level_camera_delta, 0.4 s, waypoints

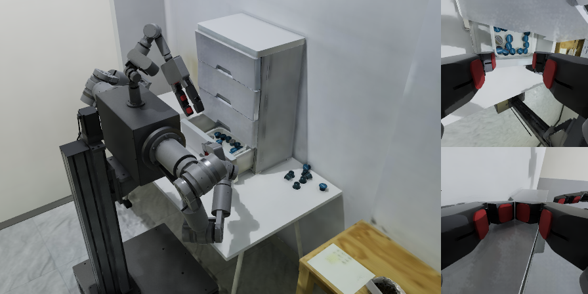R -66 1231 1724, -26 43 87, -26 -90 36, 1. L -136 1079 1906, 43 82 -36, 45 -55 -70, 106. Camera 1316, 0 56 83, 100 0 0

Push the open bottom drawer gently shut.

R540500530500500499499 L497502504500498501501
